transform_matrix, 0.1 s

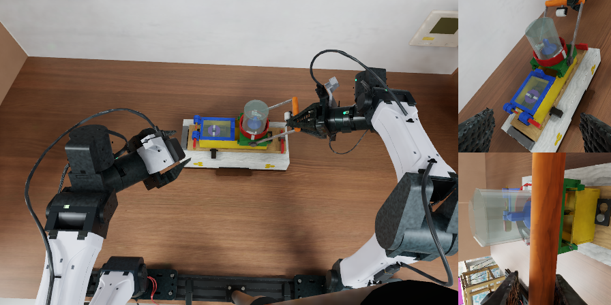R 371 -134 215, 18 83 -53, 3 -55 -84, 22. L 252 138 286, 64 -66 -39, -77 -50 -40, 60. Camera -32 33 836, 45 0 -89, 3 -100 2
right matrix: 0.982 0.032 0.184 0.371 -0.137 -0.545 0.827 -0.134 0.127 -0.838 -0.531 0.215; gripper: 0.022
left matrix: -0.068 -0.767 0.638 0.252 -0.553 -0.503 -0.664 0.138 0.830 -0.398 -0.390 0.286; gripper: 0.060

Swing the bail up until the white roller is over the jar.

right matrix: 0.979 0.001 0.202 0.374 -0.151 -0.656 0.739 -0.115 0.133 -0.754 -0.643 0.235; gripper: 0.023
left matrix: -0.069 -0.767 0.638 0.252 -0.554 -0.502 -0.664 0.138 0.830 -0.399 -0.390 0.286
